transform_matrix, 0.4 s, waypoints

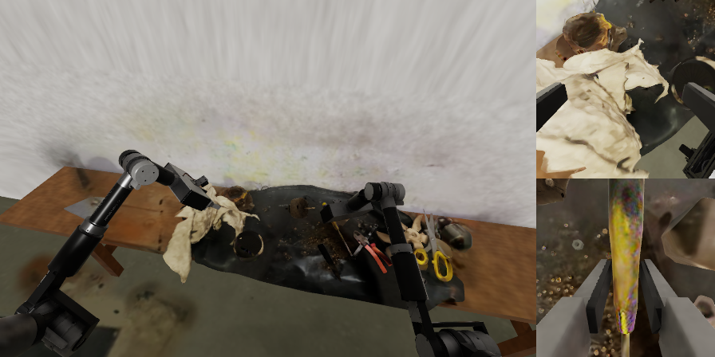R 690 -261 79, 38 9 -92, 24 -97 0, 19. L 671 189 222, 35 -42 -84, -77 -63 0, 82. Base. Camera 143 1 804, 73 -1 -68, -1 -100 0
right matrix: 0.896 0.236 0.376 0.690 0.217 -0.972 0.093 -0.261 0.387 -0.001 -0.922 0.079; gripper: 0.019
left matrix: 0.530 -0.773 0.350 0.671 -0.648 -0.635 -0.420 0.189 0.547 -0.004 -0.837 0.222; gripper: 0.082
base: 0.000 0.000 0.000

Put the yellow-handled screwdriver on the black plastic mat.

right matrix: 0.892 0.245 0.378 0.673 0.225 -0.969 0.098 -0.216 0.391 -0.002 -0.920 0.187; gripper: 0.011
left matrix: 0.530 -0.772 0.350 0.671 -0.648 -0.635 -0.420 0.189 0.547 -0.004 -0.837 0.222
